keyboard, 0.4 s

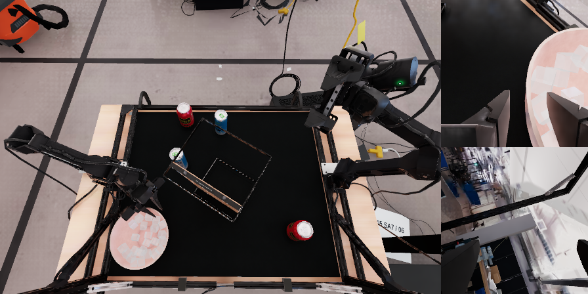R 182 355 240, -72 -28 -64, 8 -94 33, 79. L -235 827 116, 60 56 -57, -59 -18 -79, 28. Camera 924, -1 91 41, 100 1 0

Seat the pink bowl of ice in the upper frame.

L> d4 f8 s4 x1
